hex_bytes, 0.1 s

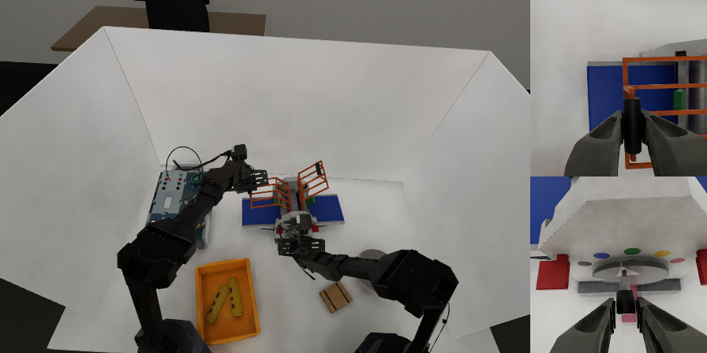R 136 884 424, -5 74 67, 100 2 6, 15. L -29 755 547, 17 92 36, 97 -21 7, 11. Camera 980, 2 78 62, 100 -3 0

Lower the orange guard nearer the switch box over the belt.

7FB8057FE800800800FFF79A7B79008067F880DFFF
